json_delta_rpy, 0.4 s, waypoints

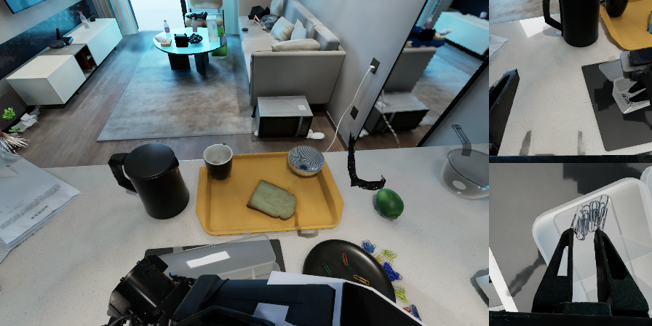R 237 182 61, 15 39 -91, 97 -22 7, 16. L 148 322 285, 96 -7 -26, -10 -99 -8, 101. Camera 170 37 573, 68 -1 -74, 0 -100 0

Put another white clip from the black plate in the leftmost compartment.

{"right": {"position": {"x": 8.5, "y": -54.5, "z": 51.1}, "rotation": {"roll": -4.7, "pitch": 0.5, "yaw": 8.5}, "grip": 0.00}, "left": {"position": {"x": -0.1, "y": -0.3, "z": -3.0}, "rotation": {"roll": 0.0, "pitch": -0.1, "yaw": -0.1}}}
